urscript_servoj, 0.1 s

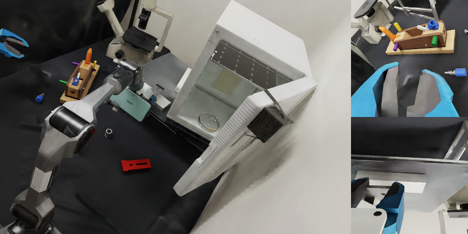R joints 10 107 -106 -4 55 -37, 571 -228 211, 64 2 -77, -3 100 1, 43. L joints 35 65 -55 -57 62 -112, 365 252 200, 78 -40 -47, -61 -63 -48, 29. Camera -174 -509 867, 74 13 -66, 47 -80 37
servoj([0.1671, 1.8653, -1.8519, -0.0752, 0.9662, -0.6412]) # right
rq_move(181) # right
servoj([0.6114, 1.1376, -0.9560, -0.9936, 1.0857, -1.9603]) # left
rq_move(204) # left

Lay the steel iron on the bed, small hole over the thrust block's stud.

servoj([0.1725, 1.8614, -1.8413, -0.0728, 0.9492, -0.6201]) # right
rq_move(209) # right
